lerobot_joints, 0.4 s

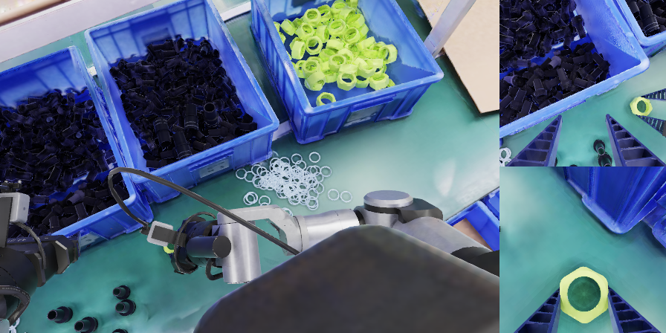R joints -37 -19 58 -99 -18 61 -67, 355 90 25, 42 48 -77, 76 -65 0, 48. L joints -24 67 -5 -129 64 80 67, 410 237 234, 52 -24 -82, -42 -91 0, 50. Camera 139 4 862, 33 -18 -92, -48 -88 0
{"right_j1.pos": -37.4, "right_j2.pos": -19.5, "right_j3.pos": 57.6, "right_j4.pos": -99.3, "right_j5.pos": -18.1, "right_j6.pos": 60.7, "right_j7.pos": -66.6, "right_grip.pos": 46, "left_j1.pos": -24.0, "left_j2.pos": 66.5, "left_j3.pos": -5.2, "left_j4.pos": -128.8, "left_j5.pos": 63.6, "left_j6.pos": 80.1, "left_j7.pos": 67.5, "left_grip.pos": 49}

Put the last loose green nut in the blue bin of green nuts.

{"right_j1.pos": -33.8, "right_j2.pos": -30.9, "right_j3.pos": 50.5, "right_j4.pos": -123.8, "right_j5.pos": -19.8, "right_j6.pos": 76.0, "right_j7.pos": -60.0, "right_grip.pos": 3, "left_j1.pos": -24.0, "left_j2.pos": 66.5, "left_j3.pos": -5.2, "left_j4.pos": -128.8, "left_j5.pos": 63.6, "left_j6.pos": 80.1, "left_j7.pos": 67.5, "left_grip.pos": 49}
